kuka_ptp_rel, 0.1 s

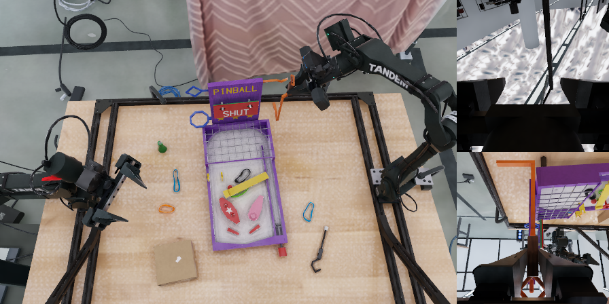R joints -58 90 76 -42 -48 -49, 254 -155 225, -7 82 -56, -100 -9 0, 14. L joints 1 2 1 21 30 -1, -84 249 264, -49 -82 29, 87 -47 15, 80. Camera -312 22 997, 43 1 -90, -2 -100 -2

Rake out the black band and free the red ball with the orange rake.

R: PTP_REL {A1 0.78, A2 0.59, A3 0.98, A4 -0.42, A5 0.50, A6 0.48}
R: GRIP(0.0)
